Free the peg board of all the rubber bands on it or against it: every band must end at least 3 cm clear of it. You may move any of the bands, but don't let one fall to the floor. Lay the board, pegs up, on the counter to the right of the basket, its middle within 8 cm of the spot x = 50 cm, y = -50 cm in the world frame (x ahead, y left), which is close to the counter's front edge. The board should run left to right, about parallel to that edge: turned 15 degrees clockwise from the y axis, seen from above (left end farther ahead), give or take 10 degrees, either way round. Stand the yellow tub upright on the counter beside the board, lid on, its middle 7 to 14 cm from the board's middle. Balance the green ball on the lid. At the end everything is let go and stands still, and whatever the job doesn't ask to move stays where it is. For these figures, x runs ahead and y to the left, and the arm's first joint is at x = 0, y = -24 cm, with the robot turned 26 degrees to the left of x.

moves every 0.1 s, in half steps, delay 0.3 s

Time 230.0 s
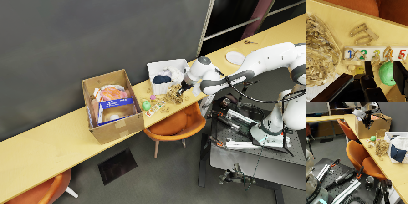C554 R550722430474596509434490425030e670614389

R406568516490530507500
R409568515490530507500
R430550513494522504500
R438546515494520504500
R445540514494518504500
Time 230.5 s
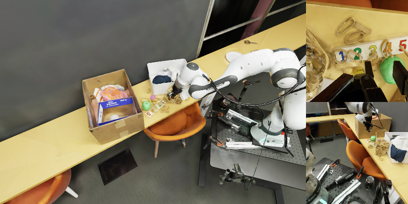C554 R536734432473596508423483438030e656623392

R448536513496518505500
R453532511496516505500
R458528509496514505500
R464524507496512505500
R467520509496512503500
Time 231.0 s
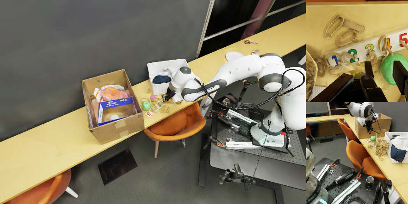C554 R528743434472596508417480447030e648631394

R470516508498510504500
R472516507498510504500
R473516505498510504500
R476514504497508501500
R479510503497506501500
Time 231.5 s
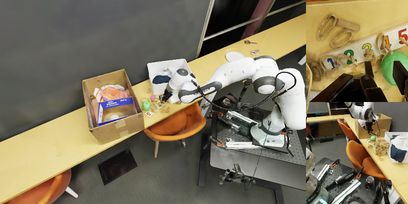C554 R525747435471596508415478452030e644635394

R482506505
R486502502
R488500503
R490500502
R493502501
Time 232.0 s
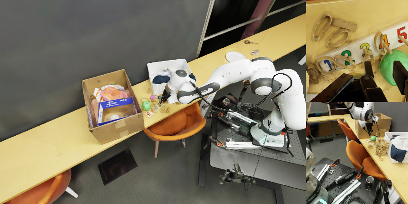C554 R522749435471595508414477455030e642638395

R493502501
R496502498
hold
hold
hold
